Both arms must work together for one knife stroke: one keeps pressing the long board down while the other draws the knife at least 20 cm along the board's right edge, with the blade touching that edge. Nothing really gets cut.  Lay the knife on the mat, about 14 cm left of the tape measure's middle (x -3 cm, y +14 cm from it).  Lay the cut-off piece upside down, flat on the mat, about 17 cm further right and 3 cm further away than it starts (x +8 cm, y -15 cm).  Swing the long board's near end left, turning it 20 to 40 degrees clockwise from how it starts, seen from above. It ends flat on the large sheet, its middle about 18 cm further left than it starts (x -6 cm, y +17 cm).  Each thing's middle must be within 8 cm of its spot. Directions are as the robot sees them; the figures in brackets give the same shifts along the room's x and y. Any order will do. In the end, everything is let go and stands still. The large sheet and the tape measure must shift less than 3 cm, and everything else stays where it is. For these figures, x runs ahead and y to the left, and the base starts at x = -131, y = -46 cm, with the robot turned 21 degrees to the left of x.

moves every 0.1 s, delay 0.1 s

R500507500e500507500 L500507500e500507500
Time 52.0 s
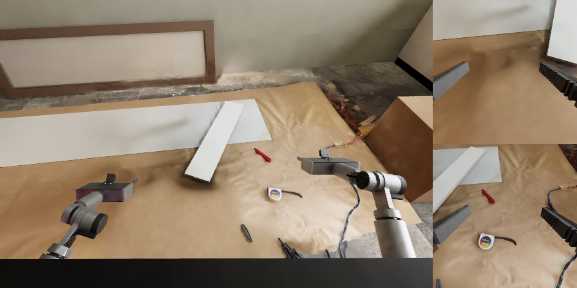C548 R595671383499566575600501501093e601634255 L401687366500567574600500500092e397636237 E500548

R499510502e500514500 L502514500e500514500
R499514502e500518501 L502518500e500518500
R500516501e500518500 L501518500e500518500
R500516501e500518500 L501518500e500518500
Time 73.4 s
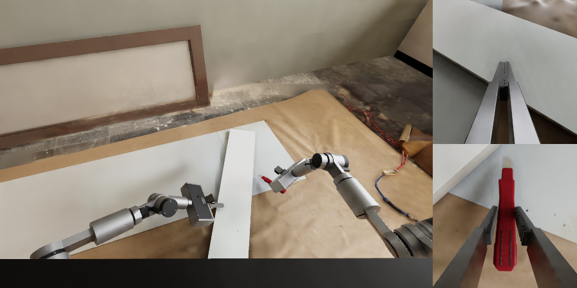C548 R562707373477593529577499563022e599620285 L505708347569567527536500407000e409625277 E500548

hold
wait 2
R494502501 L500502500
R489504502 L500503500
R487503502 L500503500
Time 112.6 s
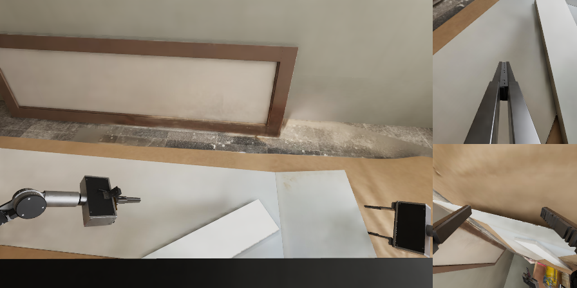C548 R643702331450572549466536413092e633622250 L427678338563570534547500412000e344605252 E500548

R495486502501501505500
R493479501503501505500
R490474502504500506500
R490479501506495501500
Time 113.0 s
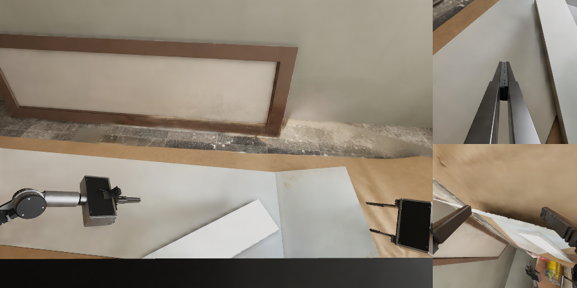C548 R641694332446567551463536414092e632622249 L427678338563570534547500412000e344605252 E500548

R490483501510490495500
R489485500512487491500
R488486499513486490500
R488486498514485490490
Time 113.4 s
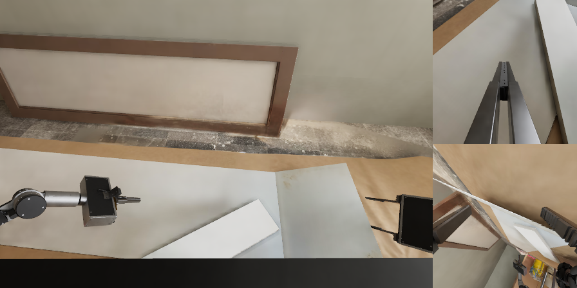C548 R636686333443563553483554418092e630624246 L427678338563570534547500412000e344605252 E500548

R487487497514485490490
R488489496513486490494
R488489494513486489500
R488491492514486489482
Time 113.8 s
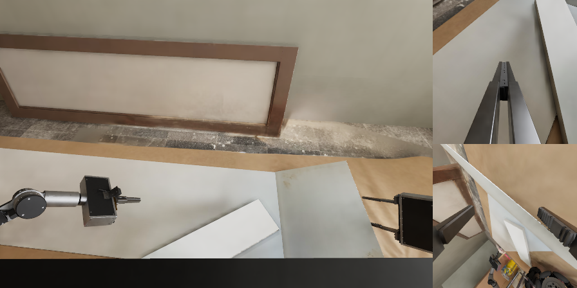C548 R632681331441561553507569428083e628626243 L427678338563570534547500412000e344605252 E500548

R488492492514486490482
R490494492514486490474
R490495492514487490480
R491495493514487490490
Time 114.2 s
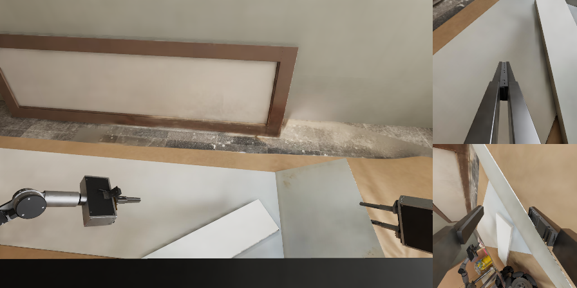C548 R627678328439559553533579449056e626627238 L427678338563570534547500412000e344605252 E500548

R492495493515486490500
R493496494515487490481
R493497494514487489481
R494497495513489490490
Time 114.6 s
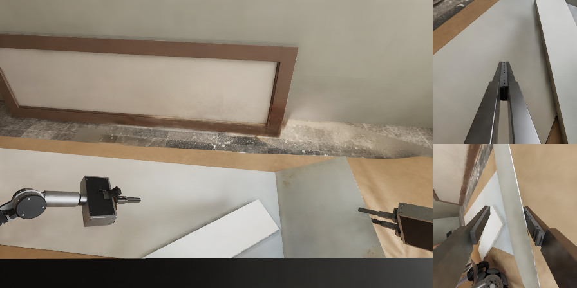C548 R624676325437557553553581477039e624627234 L427678338563570534547500412000e344605252 E500548

R495497497511490492500
R496496498506494496466
R496494499502499499466
R498496500501500500477
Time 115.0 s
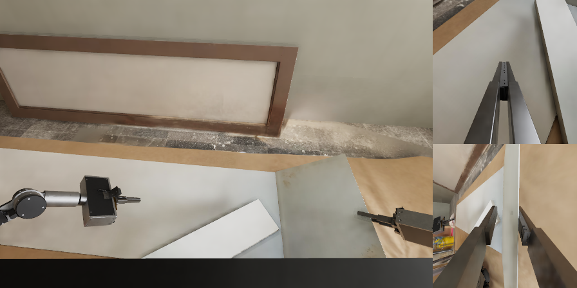C548 R621673324436556553563578494010e624628232 L427678338563570534547500412000e344605252 E500548

R499500500500500500490
hold
hold
hold
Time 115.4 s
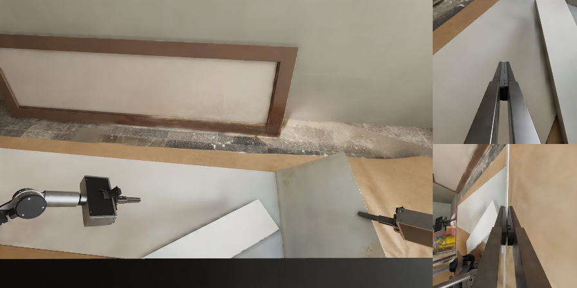C548 R620673324435555553562578494002e624628231 L427678338563570534547500412000e344605252 E500548

hold
R501493500500500496499
R501485500500500493499
R502471500499500486499
R503459500498500480499
R505455501497501474499
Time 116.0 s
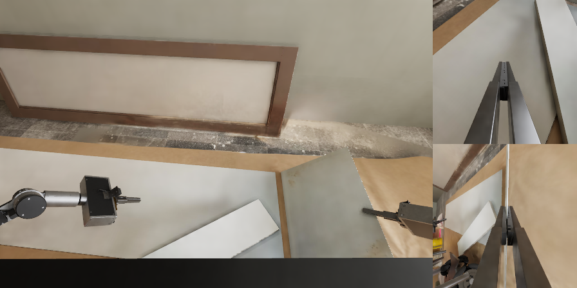C548 R621663324446566553574567493002e624627229 L427678338563570534547500412000e344605252 E500548

R505456502496502471499
R506463503497502469499
R506472503497502469499
R506482503495502469499
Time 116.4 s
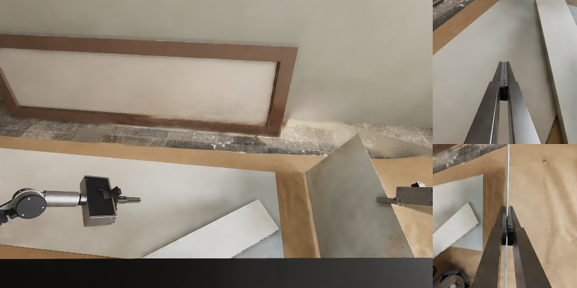C548 R624646324486586548596523487002e633623234 L427678338563570534547500412000e344605252 E500548

R506489504495502469499
R506500504496502469499
R506506506496502469499
R504519504494502470499
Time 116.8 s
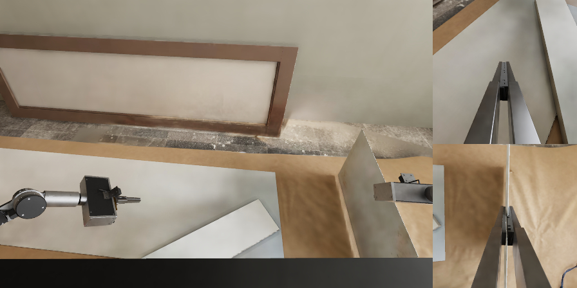C548 R627645326529586542596475484002e635621249 L427678338563570534547500412000e344605252 E500548

R504525505495503470499
R504536503495502471499
R504544503494502470499
R501542501494501476499
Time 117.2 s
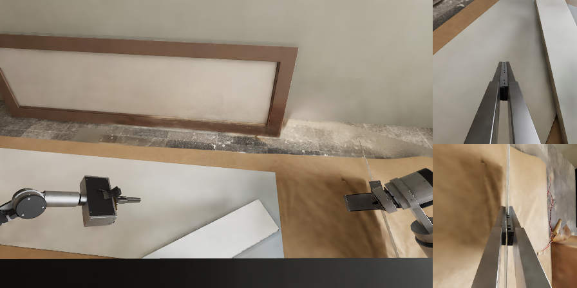C548 R629657327562570534577439484002e629625256 L427678338563570534547500412000e344605252 E500548

R500537502496500481499
R500534500497500485499
R499530500497500487499
R499528500497501490529
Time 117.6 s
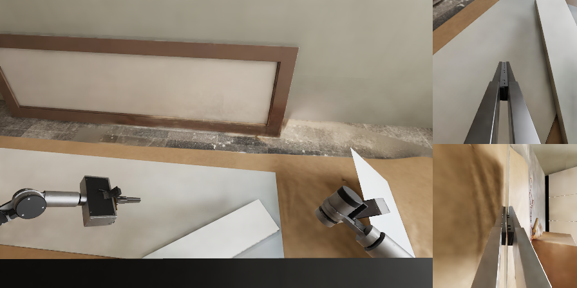C548 R630673328580552530557419487002e618629257 L427678338563570534547500412000e344605252 E500548

R497526501498500491529
R494524502499500495520
R492522501500500499507
R491523502500500500535
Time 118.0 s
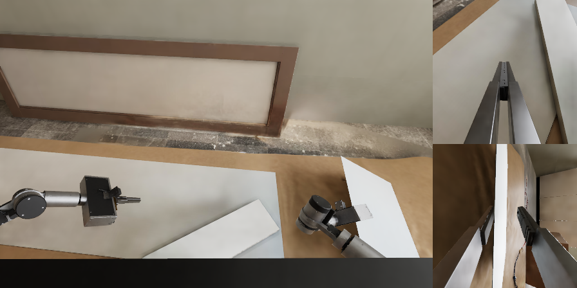C548 R629683328585544529548413489030e610631259 L427678338563570534547500412000e344605252 E500548

R492524502500500500535
R494525501500500500525
R495526500500500500512
R497522500500500500526
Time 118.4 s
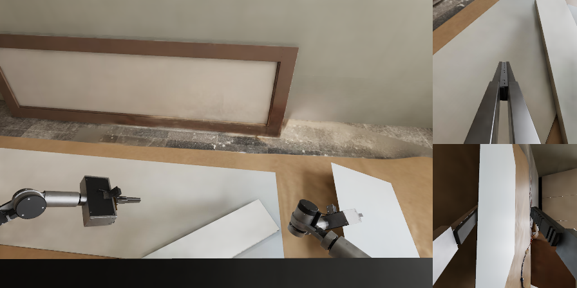C548 R626694329585543529548413489064e604632260 L427678338563570534547500412000e344605252 E500548

R499519500500500500525
R498516500500500500515
R496513501
R489507502
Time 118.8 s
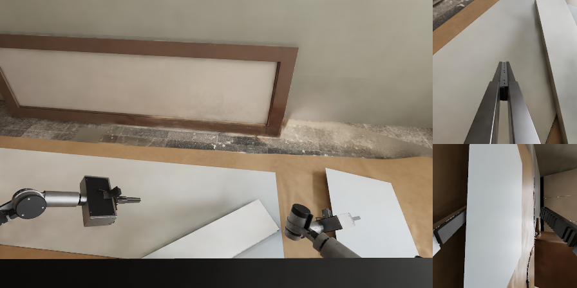C548 R625701329585543529548413489089e598633261 L427678338563570534547500412000e344605252 E500548

R481502504
R479501505
R479500505
R481492504
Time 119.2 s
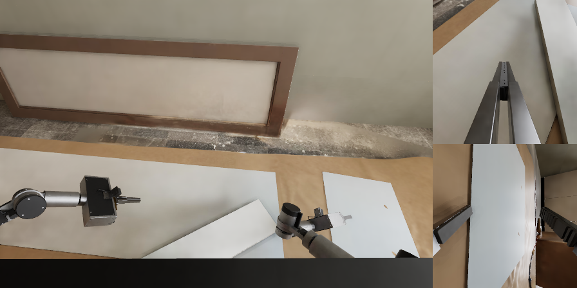C548 R618703331585543530548413489089e592632263 L427678338563570534547500412000e344605252 E500548

R482484504
R486469503
R488458502
R491455501
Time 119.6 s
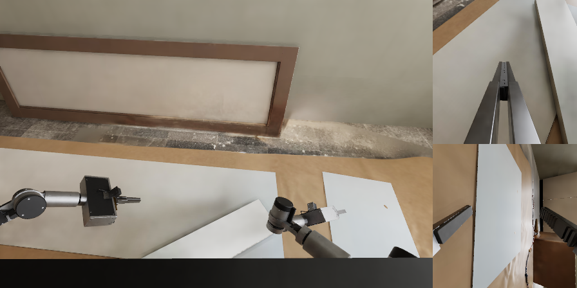C548 R610690333585543530548413490089e590631265 L427678338563570534547500412000e344605252 E500548

R490457502
R493468501
R495480501
R498490501
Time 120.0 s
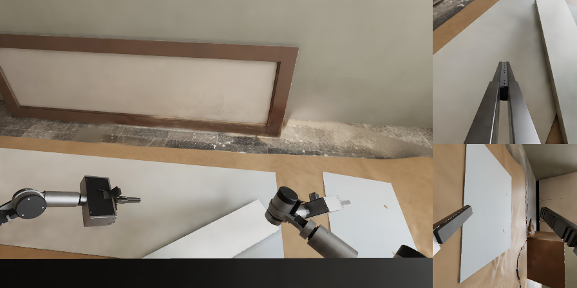C548 R607677333585543530548413489089e593631266 L427678338563570534547500412000e344605252 E500548

hold
hold
hold
L496502493500500501500
L493503486499500502500
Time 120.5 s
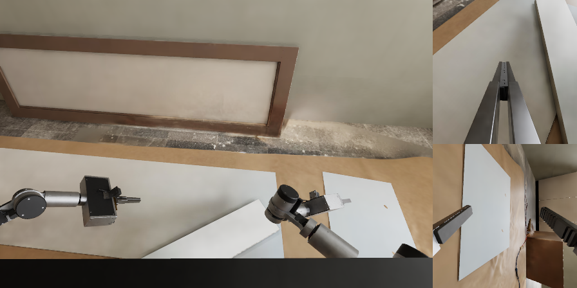C548 R606675333585544530548413489089e593631267 L427678337563570534548500412000e343605251 E500548

L487507471498500503500
L480512459498500505500
L475516450497500506500
L473516444497500506500
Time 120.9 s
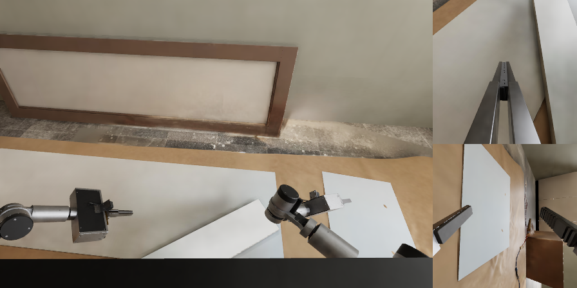C548 R606675333585544530548413489089e593631267 L419682321558575532548500412000e338598241 E500548

L473517442496500506500
L472517440496501506500
L472517440496501506500
L473517440496501507500
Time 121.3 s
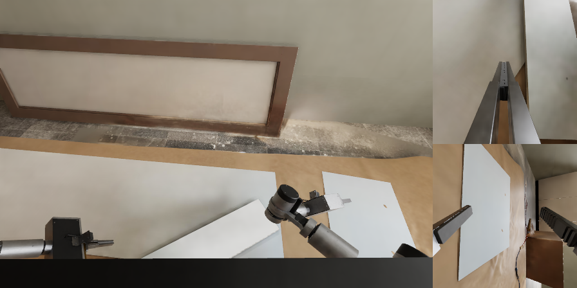C548 R606675333585544530548413489089e593631267 L408688300552581529548500412000e333589228 E500548

L474517440496500506500
L473517439496500506500
L472516439496500506500
L473516440496500506500
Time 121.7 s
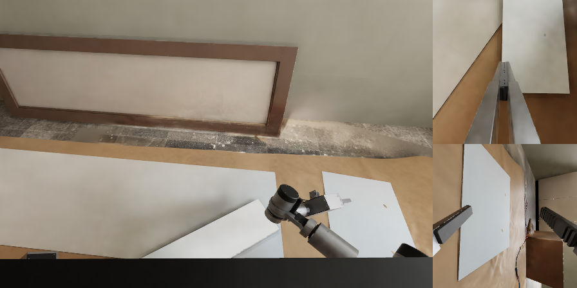C548 R606675333585544530548413489089e593631267 L395695273543587524547501412000e333579211 E500549

L479516451496500505500
L483516460497500504500
L492523476
L500530490
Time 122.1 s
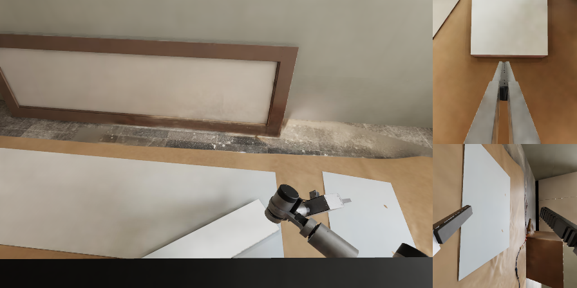C548 R606675333585544530548413489089e593631267 L388703255538591519547499412000e336578202 E500549

L506529500
L508526508
L511515508
L514504509
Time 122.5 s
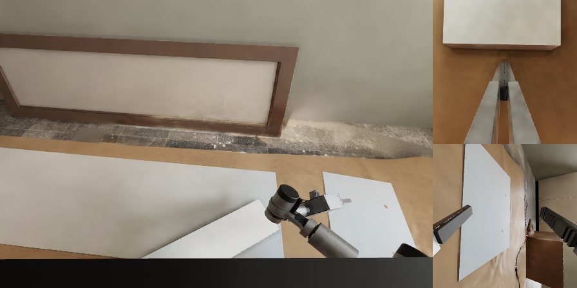C548 R606675333585544530548413489089e593631267 L390713256538591520547500412000e339586202 E500549

L517501510
L520500511501500499500
L523500512501500498500
L527499515502500497500
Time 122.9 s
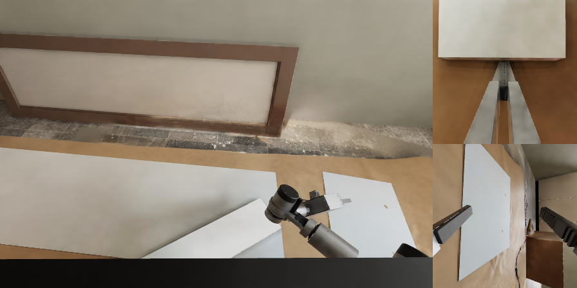C548 R606675333585544530548413489089e593631267 L399714260538590520546500411000e345594200 E500548

L527500515502500497500
L528500516502500497500e510517504
L527499515502500497500e510516505
L526499515502500497500
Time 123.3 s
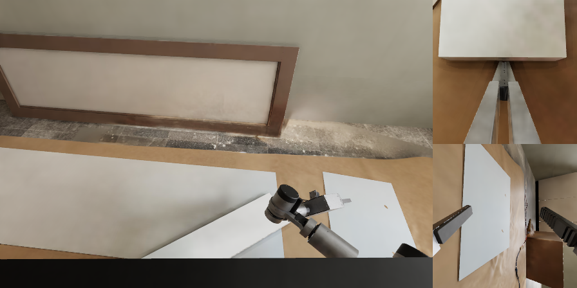C548 R606675333585544530548413489089e593631267 L409714265542588522546500411000e349601200 E500548

L527500515502500497500
L527499515502500497500
L524499514501500497500
L521500512501500498500
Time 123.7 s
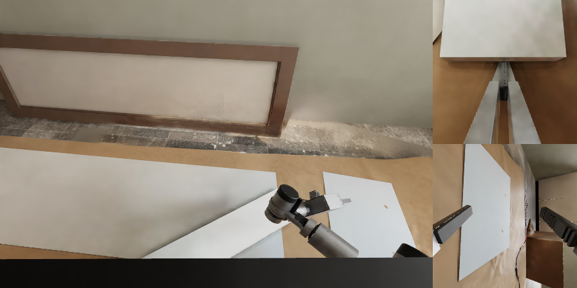C548 R606675333585544530548413489089e593631267 L420714271545586524546500411000e355608201 E500548

L513497508
L505494503
L494483497
L487471493
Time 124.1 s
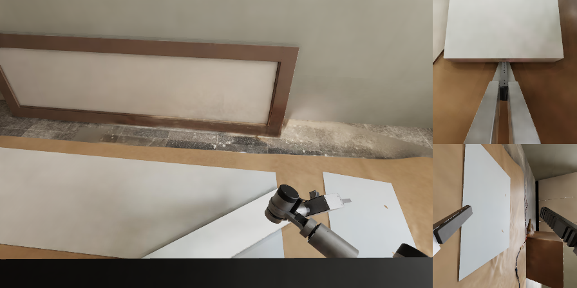C548 R606675333585544530548413489089e593631267 L425710275547584526547501412000e356608200 E500548

L485464492499500502500
L486460491
L490469493
L492481493499500501500
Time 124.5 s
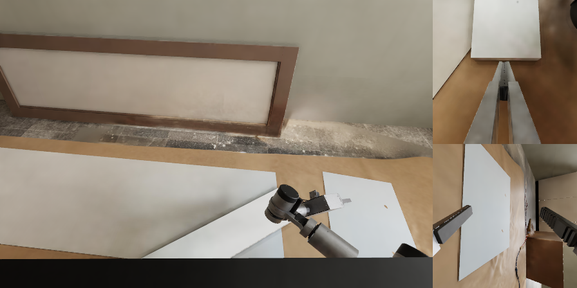C548 R606675333585544530548413489089e593631267 L419694272546585525547501412000e350600197 E500549

L496491497
L499498499
hold
hold
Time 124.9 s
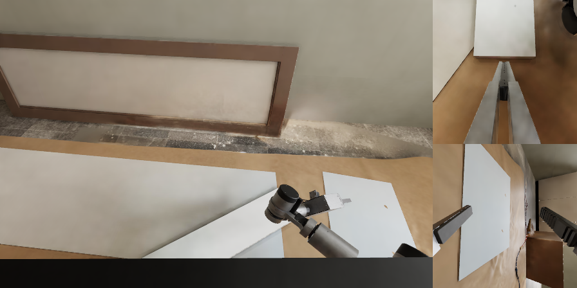C548 R606675333585544530548413489089e593631267 L418692270545586524547500412000e349597196 E500549

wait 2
L500500500500500500540
L500500500500500500540
L500500500500500500540
L500500500500500500540
L500500500500500500540
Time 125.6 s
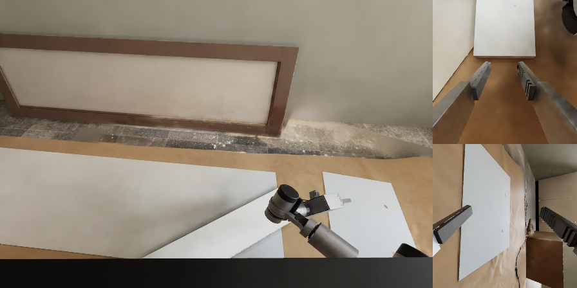C548 R606675333585544530548413489089e593631267 L418692270545586524547500412041e349597196 E500549

L500500500500500500540
L500500500500500500531
L500501500500500500518
L500501500500500500505
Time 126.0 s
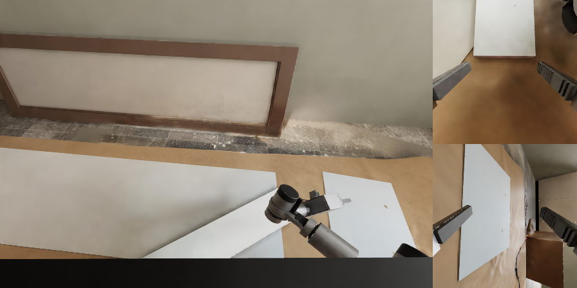C548 R606675333585544530548413489089e593631267 L418692270545586524547500412089e349597196 E500549

hold
hold
hold
hold
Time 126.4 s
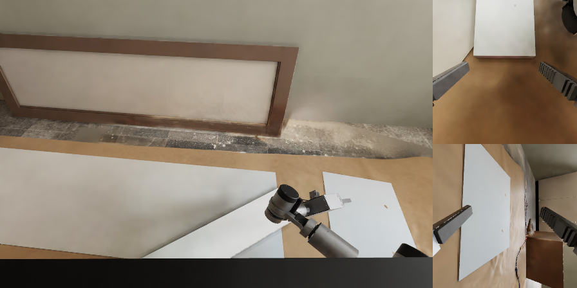C548 R606675333585544530548413489089e593631267 L418692270545586524547500412091e349597196 E500549

hold
hold
hold
hold
